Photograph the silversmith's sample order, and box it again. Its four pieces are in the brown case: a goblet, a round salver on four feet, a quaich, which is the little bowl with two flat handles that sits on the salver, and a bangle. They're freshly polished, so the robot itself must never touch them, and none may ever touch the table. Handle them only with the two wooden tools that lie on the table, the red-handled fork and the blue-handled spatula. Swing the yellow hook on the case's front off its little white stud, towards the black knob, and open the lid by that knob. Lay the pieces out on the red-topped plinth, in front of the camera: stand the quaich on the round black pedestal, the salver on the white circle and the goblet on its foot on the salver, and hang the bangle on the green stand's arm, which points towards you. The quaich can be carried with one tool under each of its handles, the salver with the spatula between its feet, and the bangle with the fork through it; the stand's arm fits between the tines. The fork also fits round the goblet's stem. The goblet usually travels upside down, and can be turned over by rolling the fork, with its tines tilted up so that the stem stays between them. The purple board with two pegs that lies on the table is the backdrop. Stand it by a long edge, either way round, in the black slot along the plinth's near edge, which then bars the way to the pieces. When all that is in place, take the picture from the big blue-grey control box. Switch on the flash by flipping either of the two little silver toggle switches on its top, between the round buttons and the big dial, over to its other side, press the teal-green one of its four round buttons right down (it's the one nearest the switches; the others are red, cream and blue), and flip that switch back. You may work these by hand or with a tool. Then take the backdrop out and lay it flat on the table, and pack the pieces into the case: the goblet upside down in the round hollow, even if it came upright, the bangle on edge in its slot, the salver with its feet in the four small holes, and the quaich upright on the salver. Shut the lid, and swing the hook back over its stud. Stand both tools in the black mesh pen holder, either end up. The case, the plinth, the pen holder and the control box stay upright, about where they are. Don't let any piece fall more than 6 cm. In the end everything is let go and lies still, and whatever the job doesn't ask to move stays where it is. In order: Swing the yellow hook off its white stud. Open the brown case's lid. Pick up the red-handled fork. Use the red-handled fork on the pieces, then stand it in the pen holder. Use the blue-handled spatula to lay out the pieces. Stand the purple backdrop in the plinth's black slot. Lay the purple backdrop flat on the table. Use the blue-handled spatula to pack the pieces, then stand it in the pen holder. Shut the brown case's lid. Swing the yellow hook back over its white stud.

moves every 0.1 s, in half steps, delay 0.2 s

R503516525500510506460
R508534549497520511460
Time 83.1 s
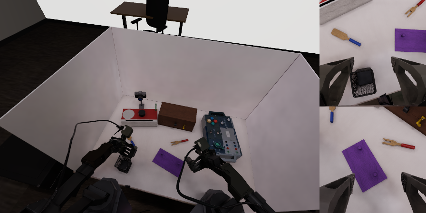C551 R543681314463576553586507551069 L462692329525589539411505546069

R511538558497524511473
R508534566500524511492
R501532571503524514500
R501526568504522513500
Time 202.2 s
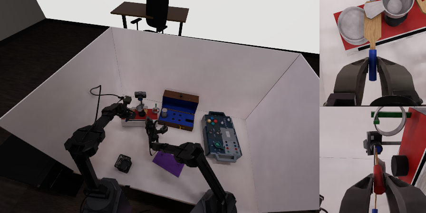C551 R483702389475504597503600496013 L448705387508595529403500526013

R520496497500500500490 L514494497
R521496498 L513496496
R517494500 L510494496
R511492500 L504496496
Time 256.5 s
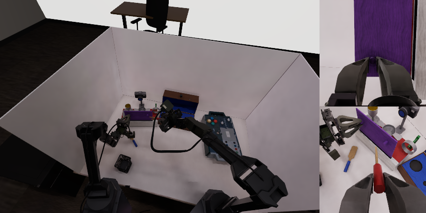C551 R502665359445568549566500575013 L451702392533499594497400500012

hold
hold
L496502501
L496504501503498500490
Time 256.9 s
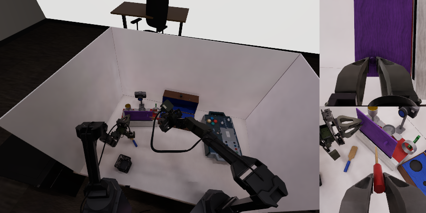C551 R502665359445568549566500575013 L451702392533499594498400500012

L493504502
L494506500
L497504500
hold
hold
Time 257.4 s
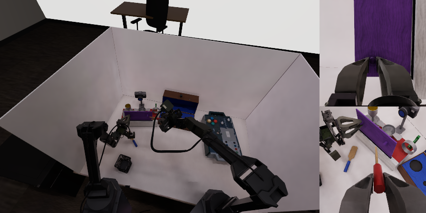C551 R502665359445568549566500575013 L450703392533498594498400498012

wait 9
L501502501
L500504500
L501508501
L500514500
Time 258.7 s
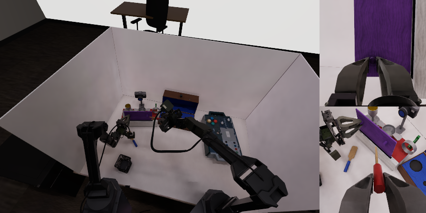C551 R502665359445568549566500575013 L450703392533498595498400498012

L500516500
L500516500
L499516499
L500510497
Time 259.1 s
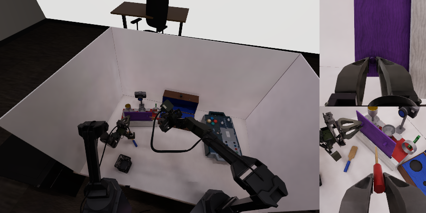C551 R502665359445568549566500575014 L450705392533498595498400499012

L501506499
hold
hold
hold
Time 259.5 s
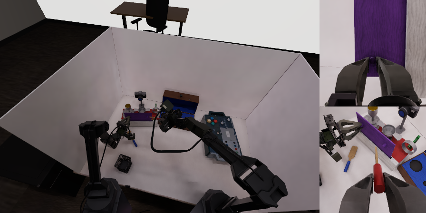C551 R502665359445568549566500575014 L450707392533498595498400498012

R530494504500498494490 L501500499499500501524
R560490508500494489490 L500500500500500500524
R582482513501494484490 L500500500500500500518
R571474513503496489490
R567476512501494490490 L501496499
R572482509501492487490 L501494496
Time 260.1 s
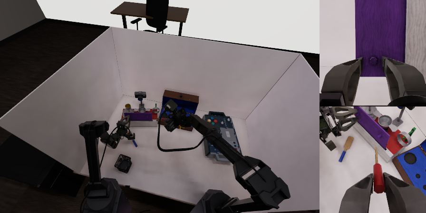C551 R512666360450574545563496577014 L450707392532498595498400498034

R582486510500492486490 L501492493
R585492513496494487490 L496488487
R585496513496492487490 L490488476503498500500
R584502514493492487490 L485484472
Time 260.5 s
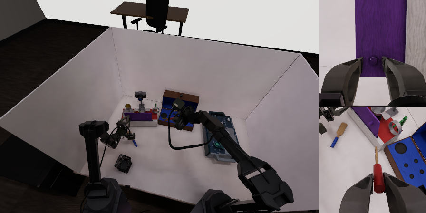C551 R525666361454579540558492581014 L450707392532498595498400499034

R584504514491492489490 L487494471
R584506511491490489490 L490502473499500501500
R584500511494490492490 L493508473
R585502513493490493490 L497508480
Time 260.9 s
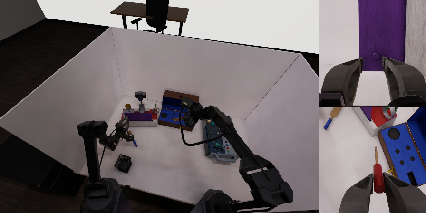C551 R539667363458584534552492585014 L448706388531497595498400497034

R584502511491488494490 L500506486
R582502510491490494490 L498508490
R582500510491490497490 L501508490
R582500510491488497490 L498510490
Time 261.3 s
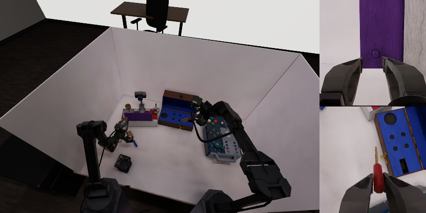C551 R552668365460587528546493589014 L447706386532496595499400496034

R584500511493488499490 L500508494
R582500510494486500490 L501504496
R585500510493486502490
R584502509494486503490
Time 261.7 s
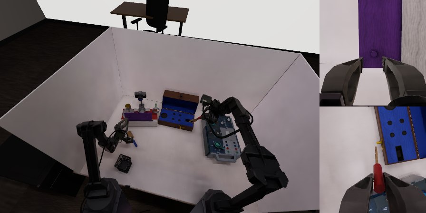C551 R567669366460589520538496592014 L447707385532497595499400498034

R582502507496484504490
R584500509497484503490
R581500506496484504490
R581500506499482504490
